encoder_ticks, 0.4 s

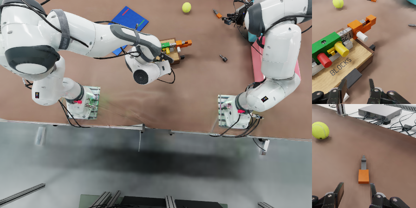R joints -143 -40 138 -123 121 125 -136, 662 -464 55, 62 52 -59, 64 -77 0, 47. L joints -89 10 16 -135 79 156 -117, 206 -30 141, 58 -34 -74, -50 -87 0, 40. Camera -246 9 1035, 22 1 -98, 6 -100 0
424,1598,3620,648,3428,3473,500,47,1031,2158,2231,512,2946,3825,717,40

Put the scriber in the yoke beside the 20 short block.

413,1572,3618,671,3436,3452,502,46,1031,2158,2231,512,2946,3825,717,40
